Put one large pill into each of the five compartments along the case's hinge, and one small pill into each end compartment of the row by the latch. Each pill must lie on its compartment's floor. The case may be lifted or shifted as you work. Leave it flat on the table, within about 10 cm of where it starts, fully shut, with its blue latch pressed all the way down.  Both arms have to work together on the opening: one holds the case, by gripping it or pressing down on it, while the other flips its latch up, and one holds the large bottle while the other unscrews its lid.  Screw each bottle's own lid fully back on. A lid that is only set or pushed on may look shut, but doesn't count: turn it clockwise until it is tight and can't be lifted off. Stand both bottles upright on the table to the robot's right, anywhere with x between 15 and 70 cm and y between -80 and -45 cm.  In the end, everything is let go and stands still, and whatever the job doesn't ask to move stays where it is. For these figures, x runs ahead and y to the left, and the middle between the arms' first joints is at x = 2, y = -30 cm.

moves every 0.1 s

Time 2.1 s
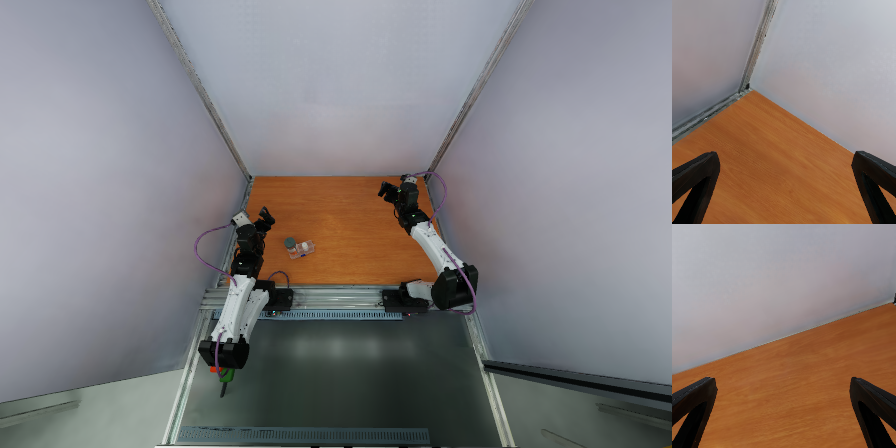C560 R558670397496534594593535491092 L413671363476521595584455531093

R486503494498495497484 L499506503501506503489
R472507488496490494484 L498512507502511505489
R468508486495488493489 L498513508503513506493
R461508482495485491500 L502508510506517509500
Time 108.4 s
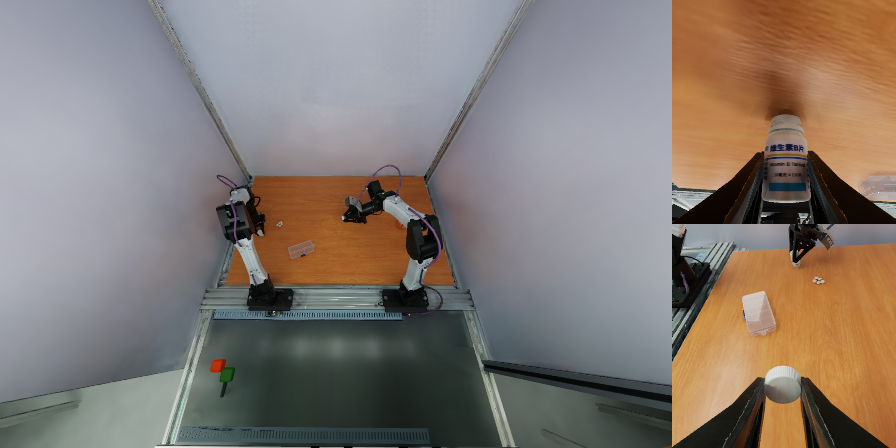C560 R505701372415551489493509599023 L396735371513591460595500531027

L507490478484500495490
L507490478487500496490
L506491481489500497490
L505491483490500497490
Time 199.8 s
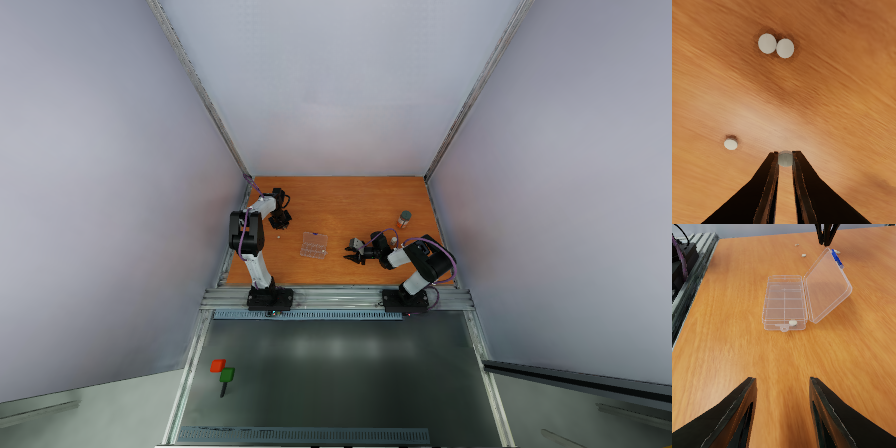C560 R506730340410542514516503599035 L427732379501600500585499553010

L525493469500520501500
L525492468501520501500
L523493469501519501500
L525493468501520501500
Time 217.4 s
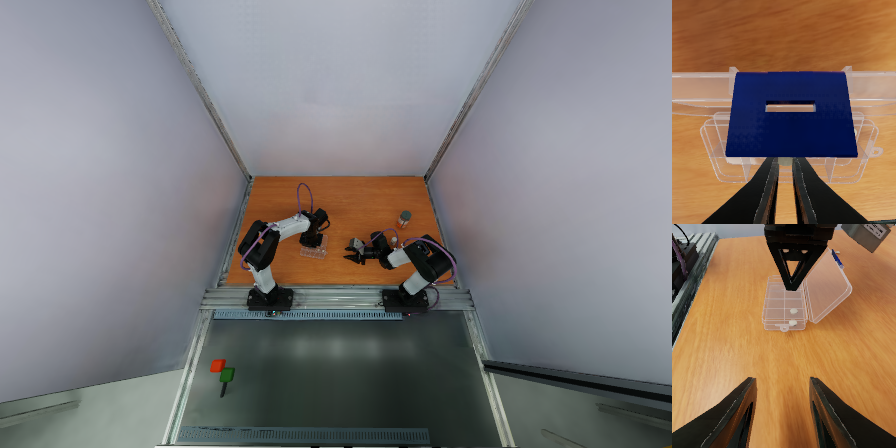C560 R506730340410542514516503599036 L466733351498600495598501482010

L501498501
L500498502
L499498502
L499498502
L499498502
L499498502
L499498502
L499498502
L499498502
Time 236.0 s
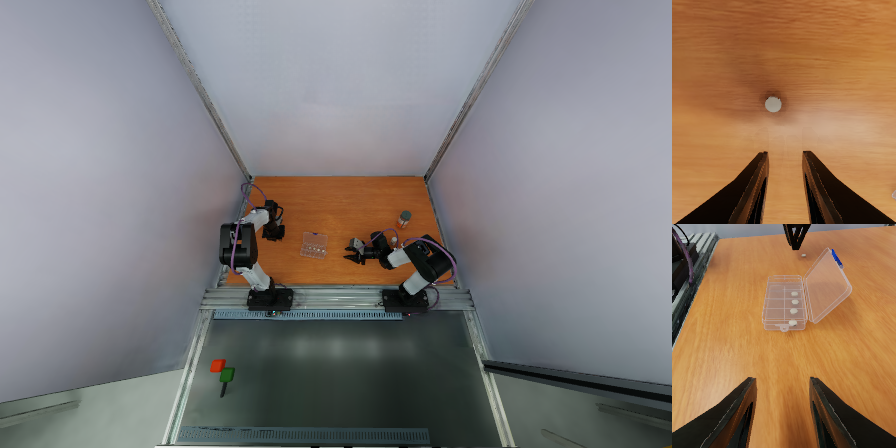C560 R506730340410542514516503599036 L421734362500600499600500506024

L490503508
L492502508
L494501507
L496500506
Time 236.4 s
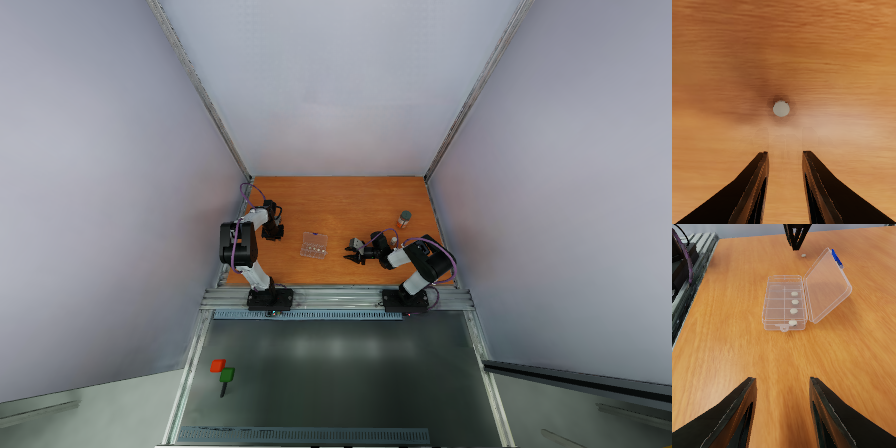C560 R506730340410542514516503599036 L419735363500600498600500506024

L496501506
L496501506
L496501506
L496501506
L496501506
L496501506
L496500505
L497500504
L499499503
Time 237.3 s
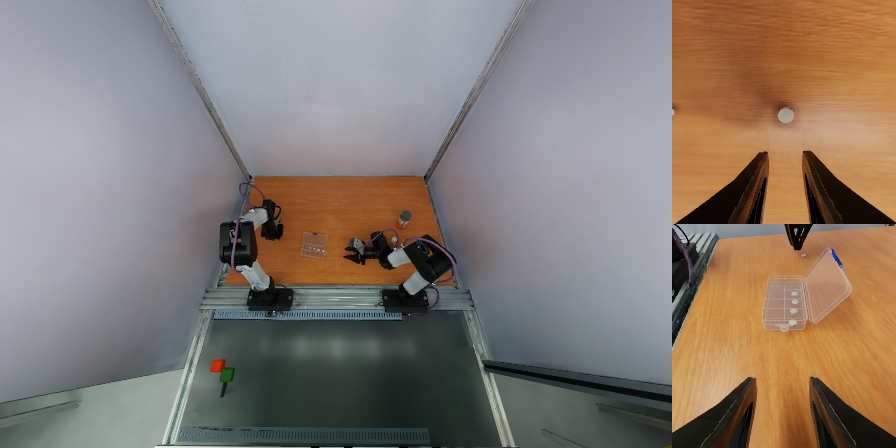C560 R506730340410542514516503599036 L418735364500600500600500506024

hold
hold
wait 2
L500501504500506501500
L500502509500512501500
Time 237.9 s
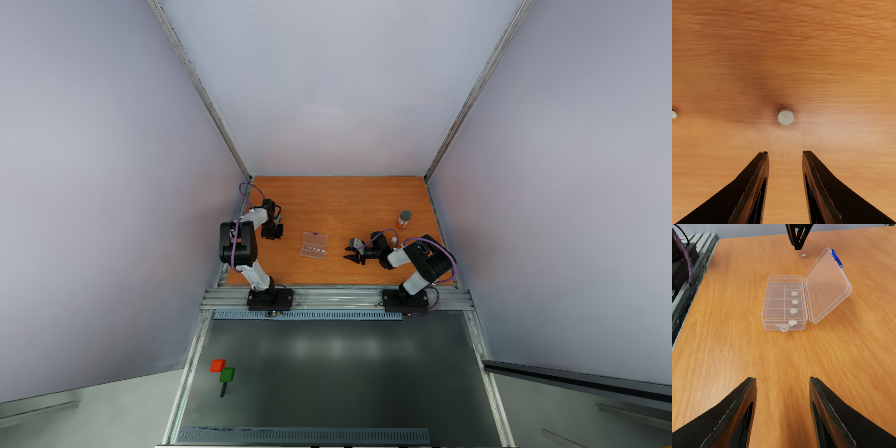C560 R506730340410542514516503599036 L418735365500600500600500503024

L499502512500517501500
L500503512500519501500
L500502508500516501500
L500504505499512500500
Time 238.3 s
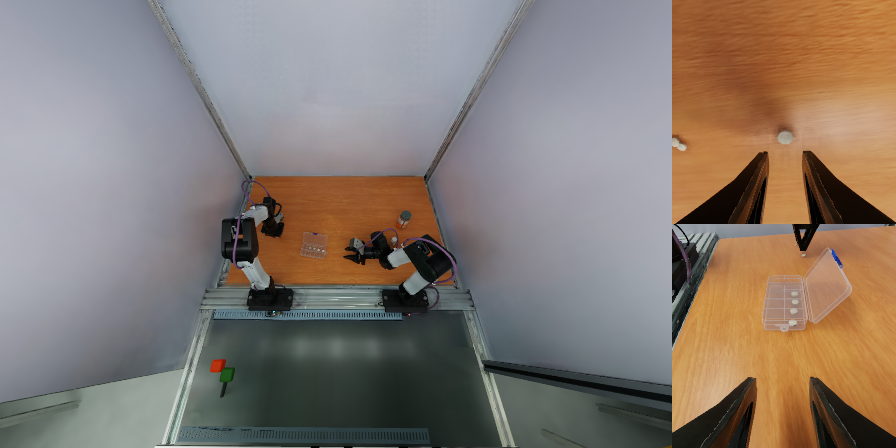C560 R506730340410542514516503599036 L418736369499600500599501488024

L500506503498509500500
L500508502497507500500
L500509502497507500500
L500506501498505500500
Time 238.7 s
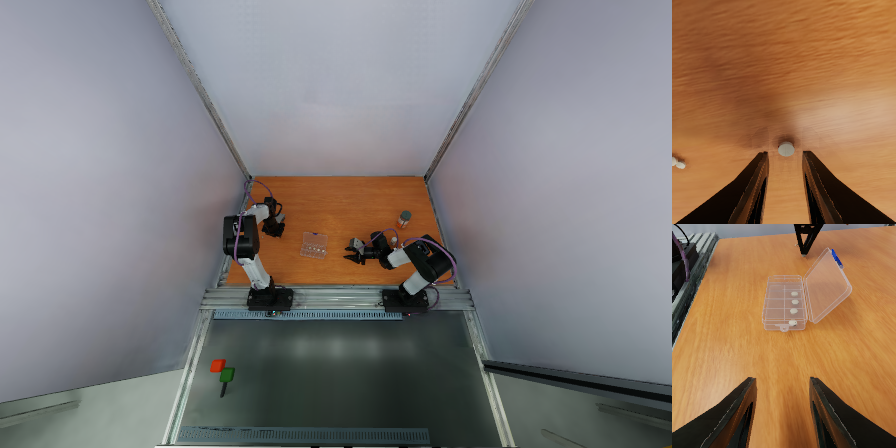C560 R506730340410542514516503599036 L418738370500600498598500481024

L500503500499503500500
hold
hold
hold
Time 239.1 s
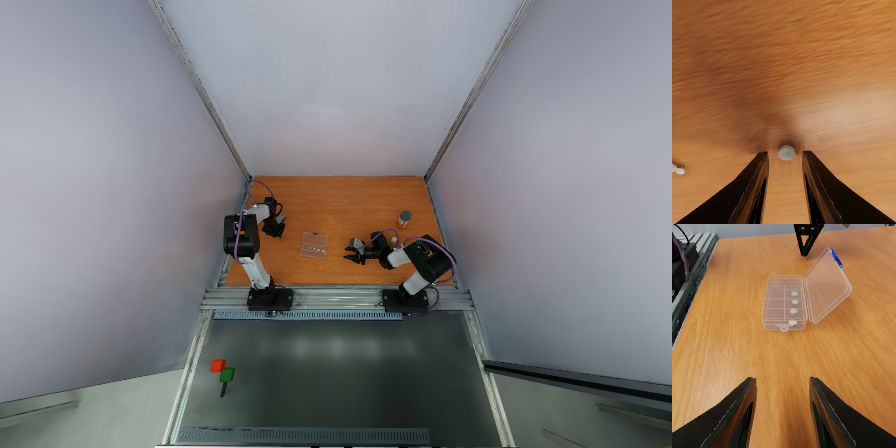C560 R506730340410542514516503599036 L418739370500600497598500479024

L500502500
L500505500498500500500
L500506500
L500508499497500500500
L500508498496500500500
L500506499
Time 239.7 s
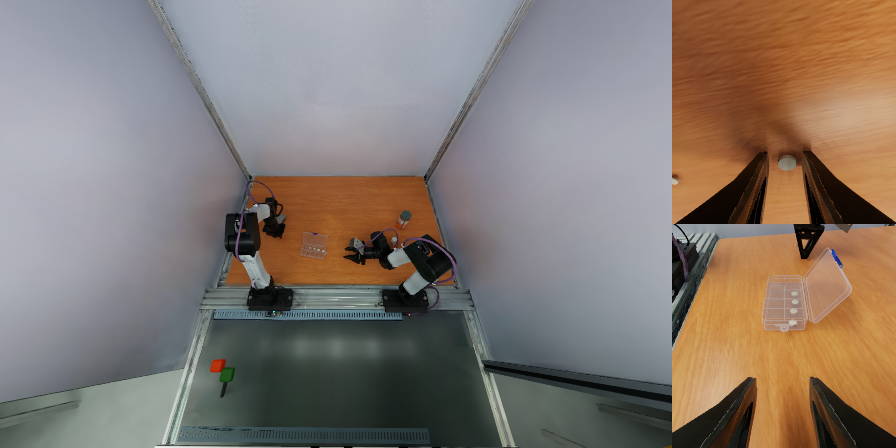C560 R506730340410542514516503599036 L418741370500600495598499479024

L500504499
L500503497
L500503496
L500503496
L500503496
L500503496
L500503496
L500503496
L500503496
L500503496
L500503496
L500501495499500500500
L500499494
L499500493
L499502491
L499502491
L499502491
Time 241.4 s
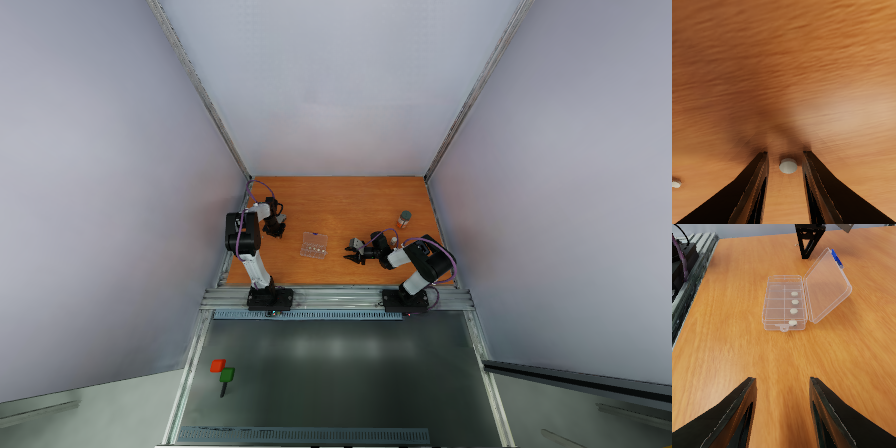C560 R506730340410542514516503599036 L418741371500600495598499479024

L499502491498500500495
L499502491498500500495
L500502491498499500494
L500502491498499500494
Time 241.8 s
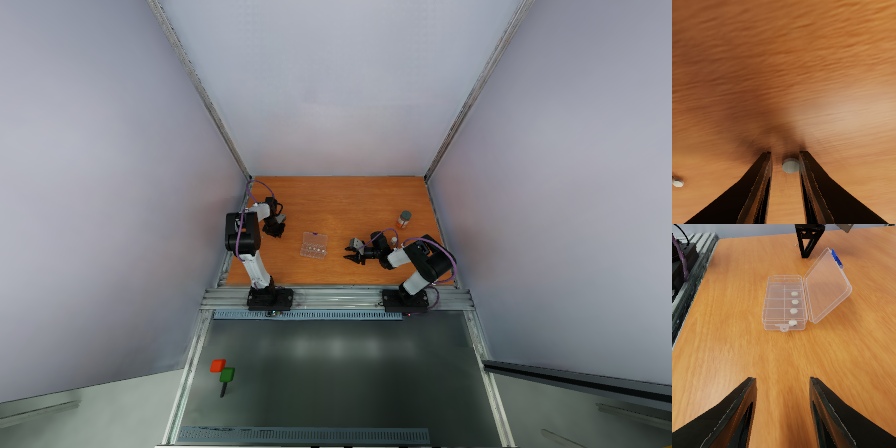C560 R506730340410542514516503599036 L417741371499600495598500479018

L500502491498499500494
L501502491498499500494
L501502491498499500495
L501502491498499500495
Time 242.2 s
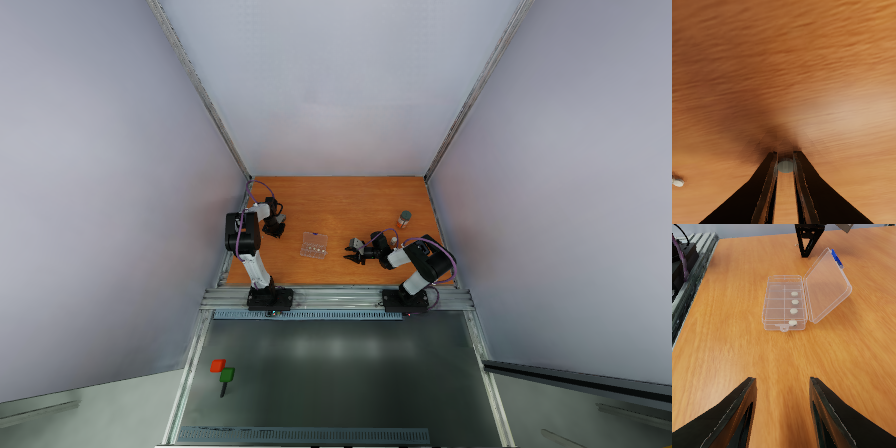C560 R506730340410542514516503599036 L417741371499600495598500479011

L501502491498499500495
L501502492498499500495
L501502492498499499495
L501502492498499499495
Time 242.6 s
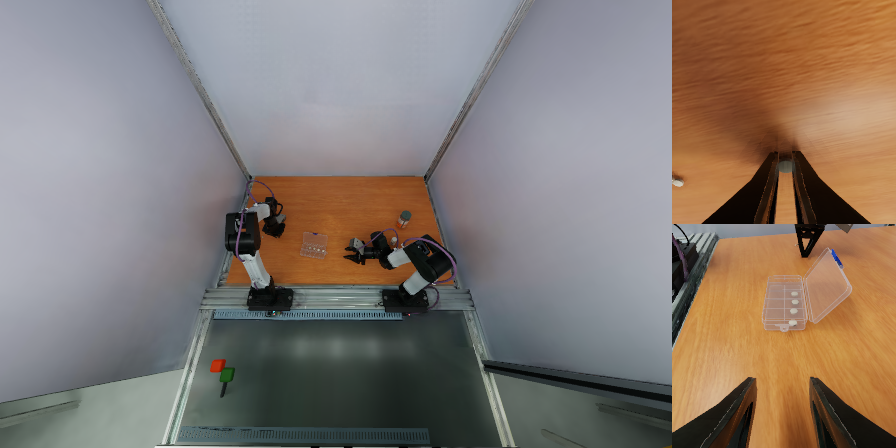C560 R506730340410542514516503599036 L417741371499600495598500479010

L502485492504500500507
L503467491511500500500
L516463486512499500500
L528462490513499500500
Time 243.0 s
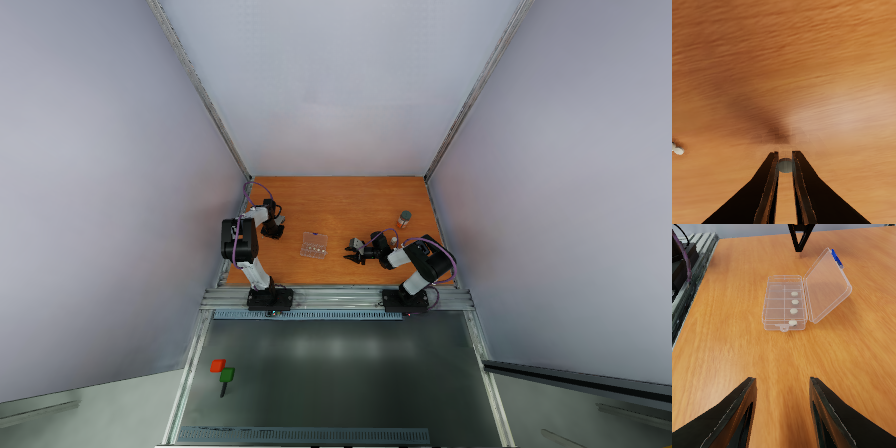C560 R506730340410542514516503599036 L418735366499600501598501479010

L533472492510499499500
L540486487504499498500
L539493484501496498500
L539494483501495498500
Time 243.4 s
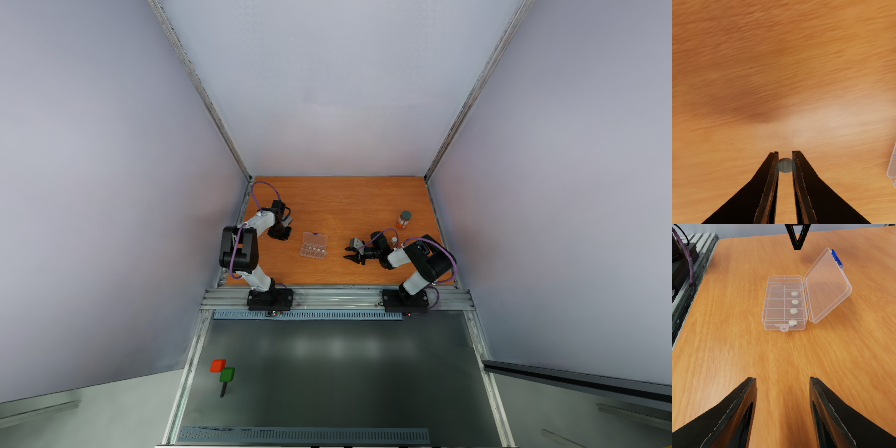C560 R506730340410542514516503599036 L430732362499600504597501477010

L542493483502495498500
L542492483503495497500
L539491485503494497500
L528492490502494497500
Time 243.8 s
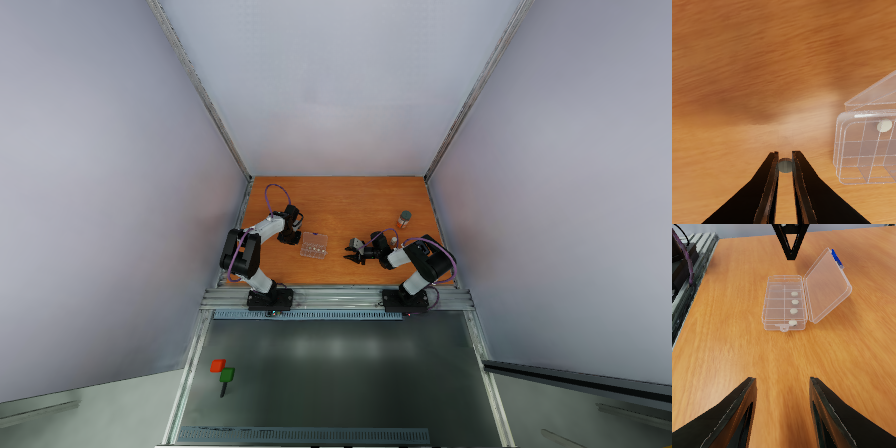C560 R506730340410542514516503599036 L442732356500600504597500476010

L523494495502494498500
L521496498501495498500
L521497498501495499500
L521497499501497499500
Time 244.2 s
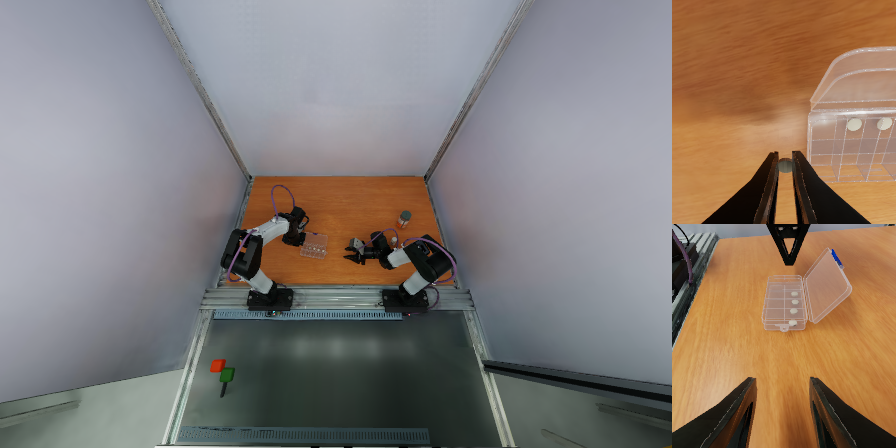C560 R506730340410542514516503599036 L447732354501600503598500479010

L518497501501497499500
L516496503501497498500
L515495505501497498500
L516494506502497498500
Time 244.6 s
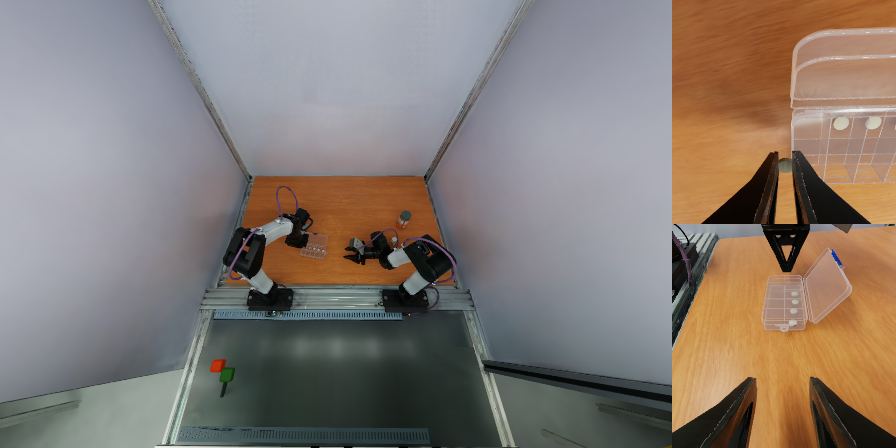C560 R506730340410542514516503599036 L450734352500600501598500480010

L517494506502498498500
L515494506502498498500
L512493507502498498500
L509492507503498498500
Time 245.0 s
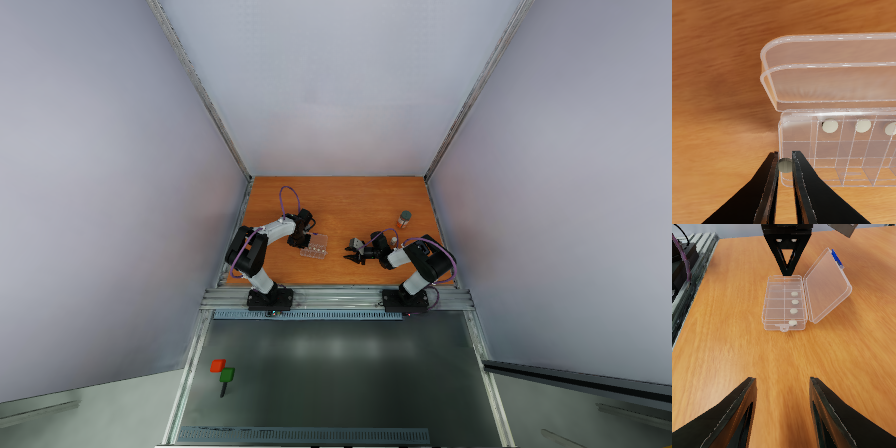C560 R506730340410542514516503599036 L452734352500600500598500481010

L509492507503498498500
L508492507503499498500
L508492507503499498500
L508492507503499498500
L508492507503499498500
L508492507503499498500
L508492507503499498500
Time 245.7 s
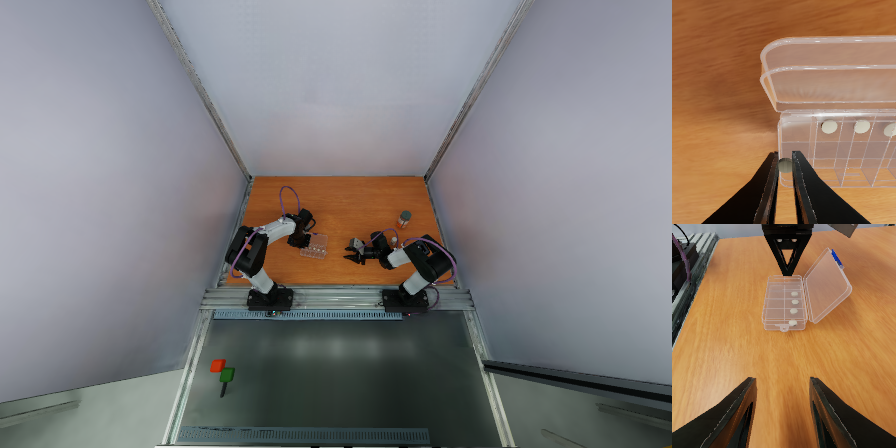C560 R506730340410542514516503599036 L452734352500600501598500481010

L508492507503499498500
L507492506503500498500
L505494504
L502496502
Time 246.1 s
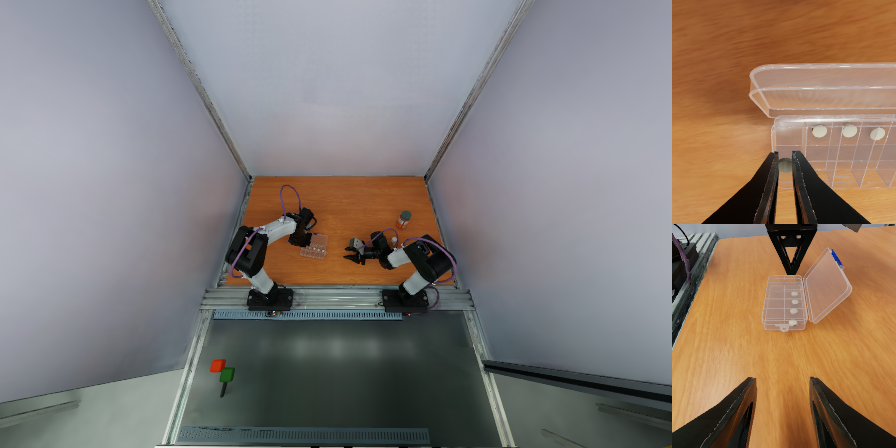C560 R506730340410542514516503599036 L454733354501600503598499482010

L501497501
L501497501
L501497501
L501497501
L501497501
L501497501
L501497501
L501497501
L501497501
L501498501
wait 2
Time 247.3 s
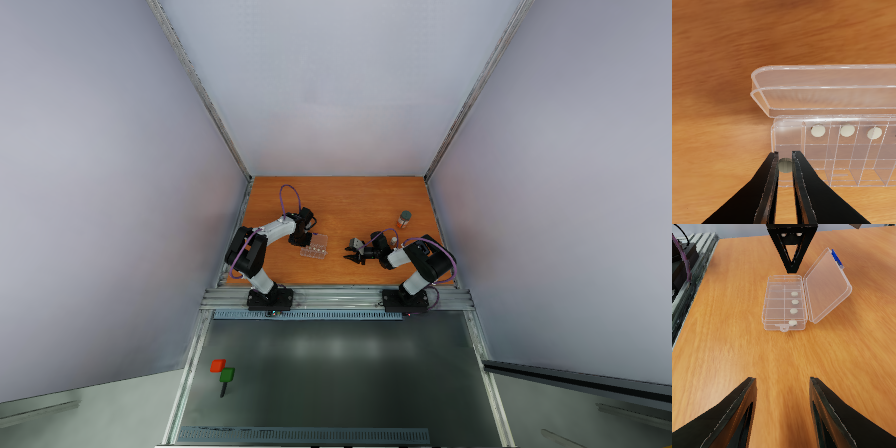C560 R506730340410542514516503599036 L454732354501600503598499482010

hold
L501504501498500501500
L501507501497500501500
L501511501496500502500
L500517498494500503500
L499516497494500503500
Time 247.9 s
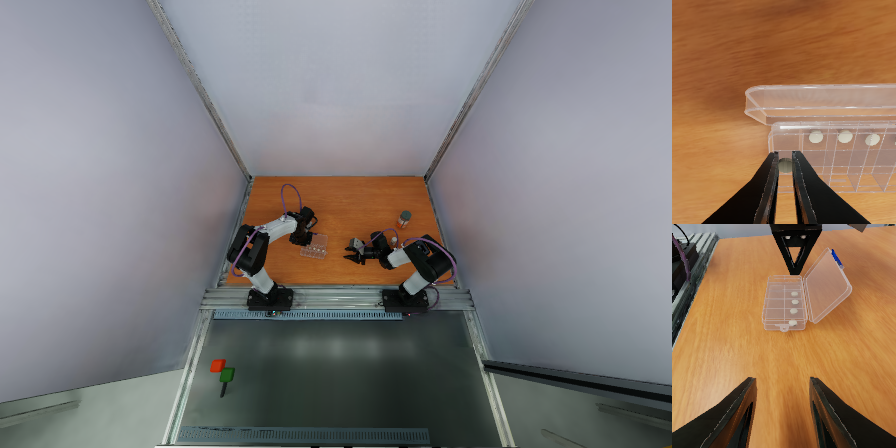C560 R506730340410542514516503599036 L455733355501600502598499481010

L499512497496500502500
L499507498497500502515
L499506498498500501515
L499506498498500501512
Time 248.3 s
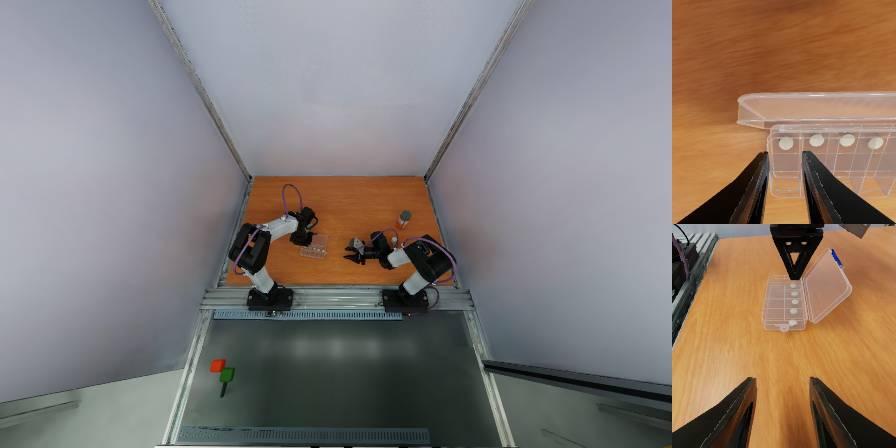C560 R506730340410542514516503599036 L455734355500600501598500481024

L498507497497500501500
L498507497497500501500
L498507497497500502500
L492495498501495500500
L485484499505491498500
L474485501505484498500
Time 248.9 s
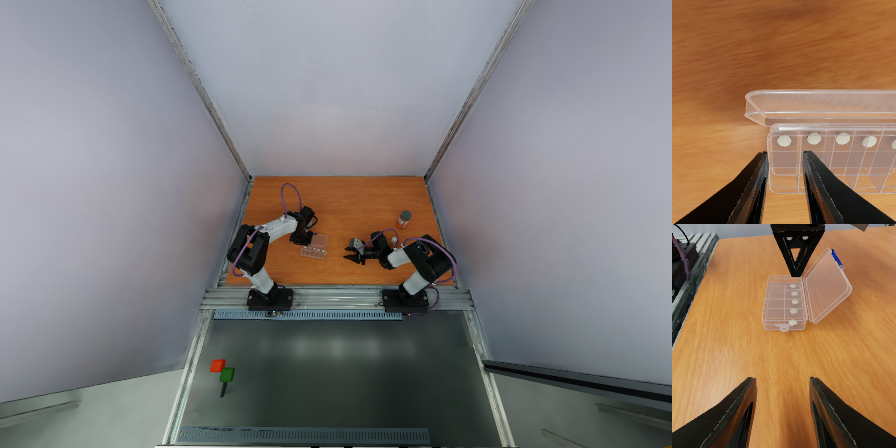C560 R506730340410542514516503599036 L455733355502600503599499483025

L463491501503478499500
L452504501498478501495
L448513499495481502495
L451513500495486502500
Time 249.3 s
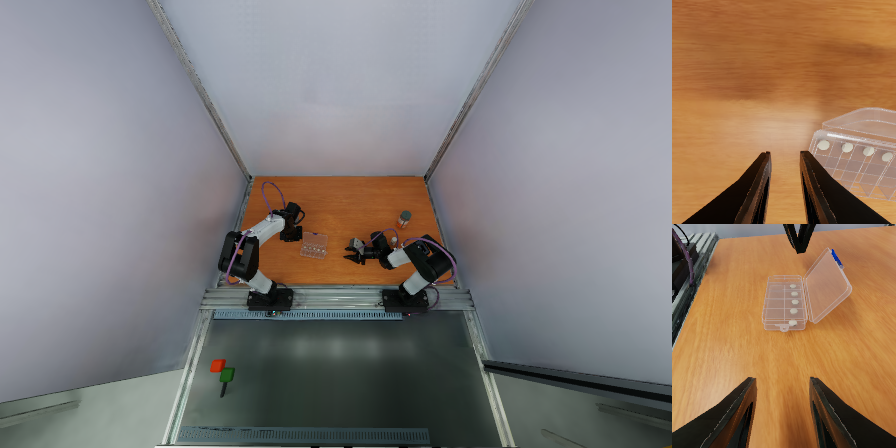C560 R506730340410542514516503599036 L442728360503600509600496506021

L453511501496489502500
L454510503496493502500
L454511504496495502500
L453511505496496502500
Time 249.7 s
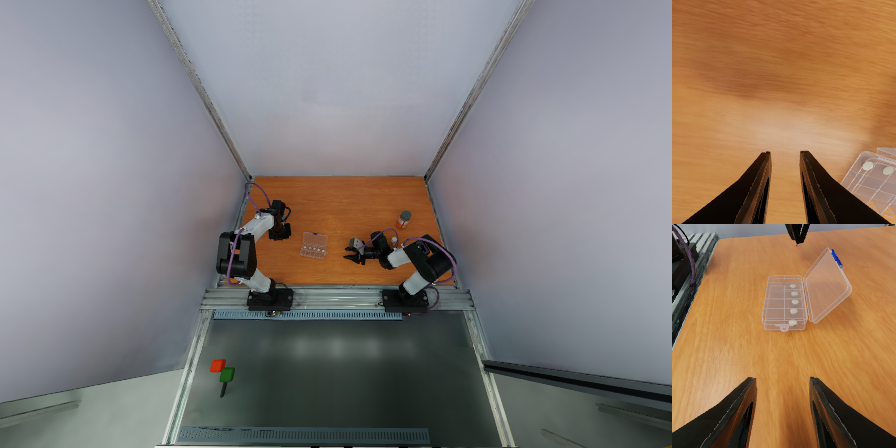C560 R506730340410542514516503599036 L430728362501600509598497518021

L454511508497497502500
L455508511498498502500
L454507513498498502500
L454507513498498502500
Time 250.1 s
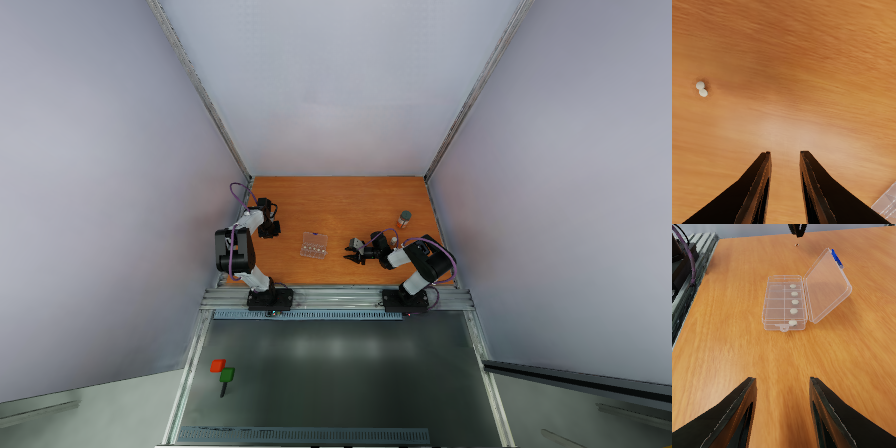C560 R506730340410542514516503599036 L416729365499600508597499526021

L454508512498497501500
L468508506
L472512505497500501500
L477514504496501500500
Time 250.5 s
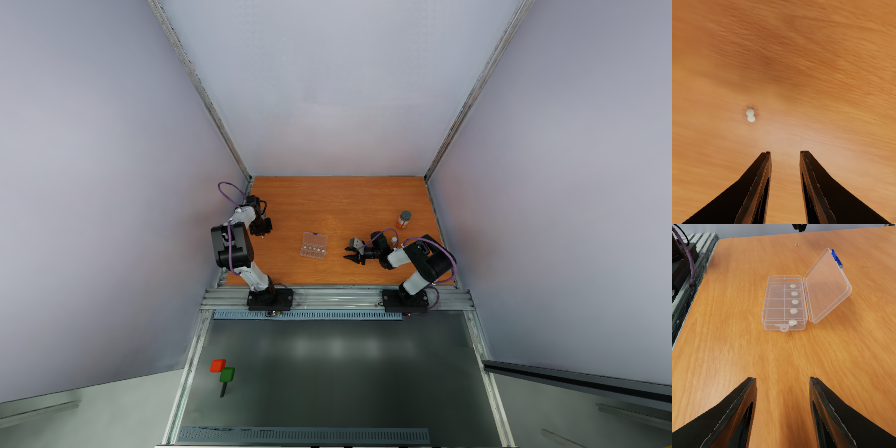C560 R506730340410542514516503599036 L404729370498600509595500531021

L475516505495500500500
L475515503495500500500
L481513501496501500500
L487514499495502500500
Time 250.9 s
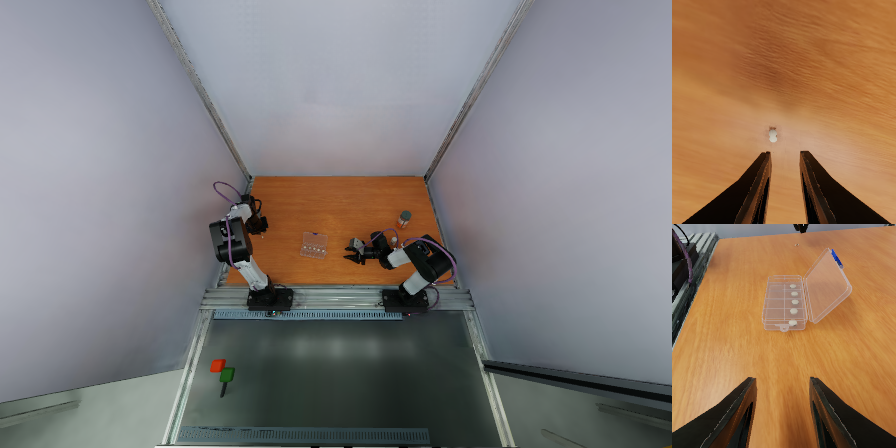C560 R506730340410542514516503599036 L398732372497600507595500533021

L491516497495502499500
L492518497494501499500
L493518495494501499500
L492517497494501499500
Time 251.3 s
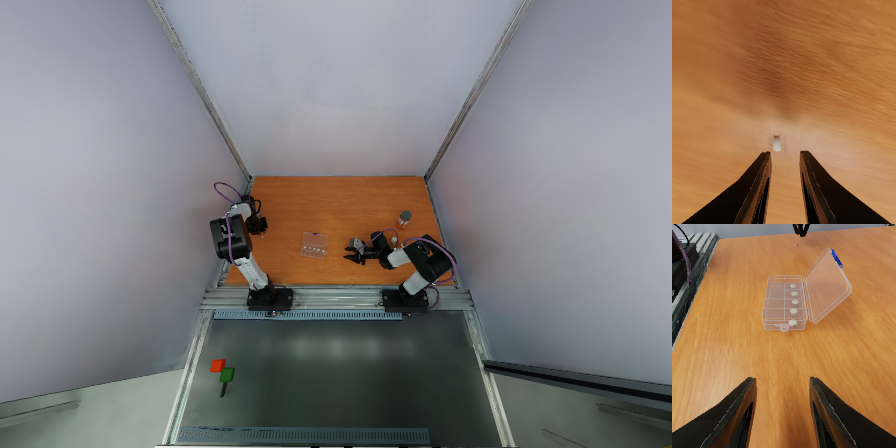C560 R506730340410542514516503599036 L397734372498600504595500532021

L493517497495501499500
L493515496495501499500
L494513494496501499500
L495510495497501500500
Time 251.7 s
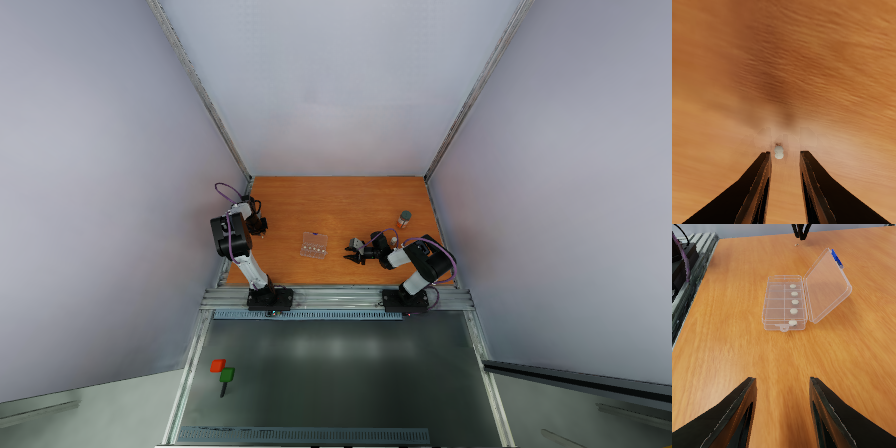C560 R506730340410542514516503599036 L397736373499600502595501532021

L495509496497501500500
L495509496497501500500
L495509496497501500500
L495509496497501500500
L495509496497501500500
L496507496
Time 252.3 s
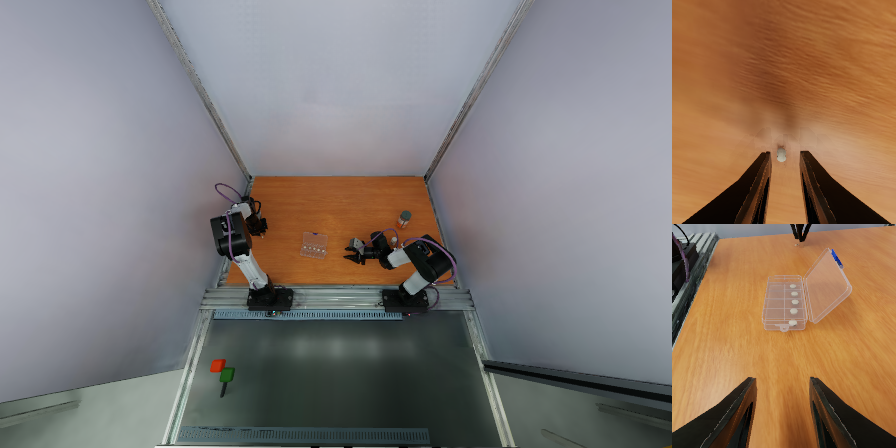C560 R506730340410542514516503599036 L396738372499600500595501532021

L497504497
L498501499
hold
hold
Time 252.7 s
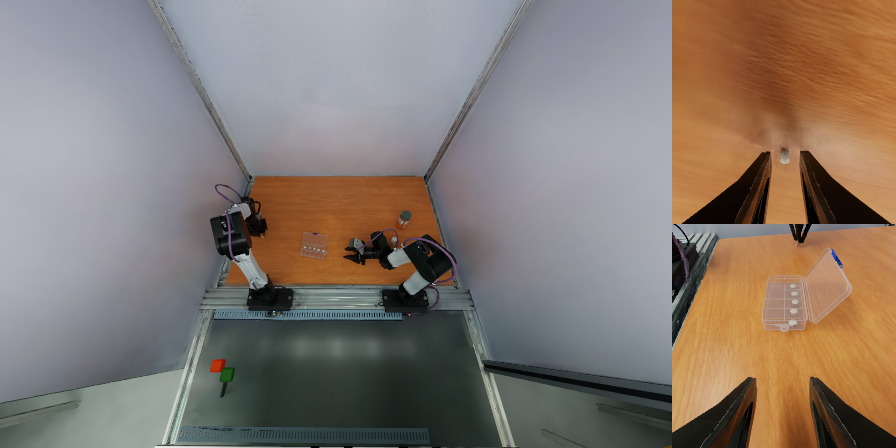C560 R506730340410542514516503599036 L396738372499600500595501531021

L499503499499500500500
L499506499498500499500
L499507499
L499508499
L500507499498500499500
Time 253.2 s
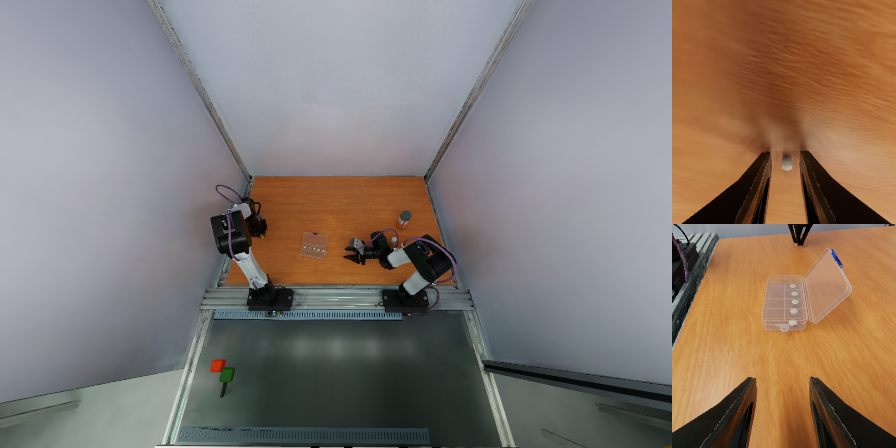C560 R506730340410542514516503599036 L396740371500600498595501531021

L500505500
L500504500
hold
hold
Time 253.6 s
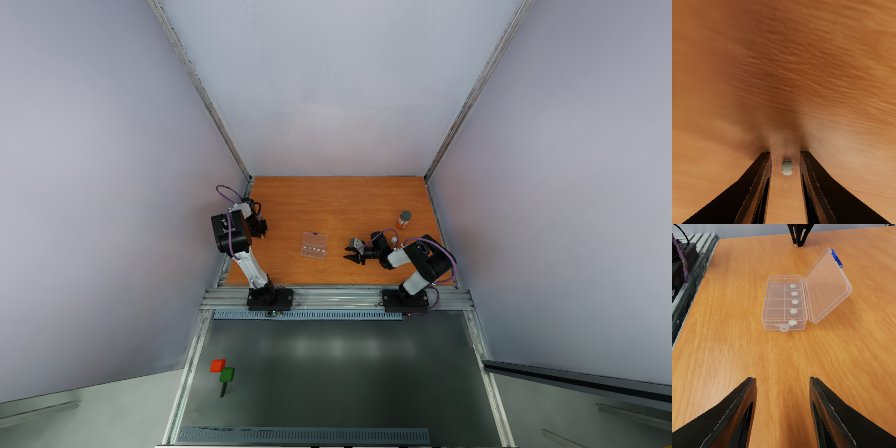C560 R506730340410542514516503599036 L395741371500600497595501531021

hold
hold
L500501498
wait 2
L501501498499500500495
L501501499499500500495
L501501499500500500494
L501501499500500500494
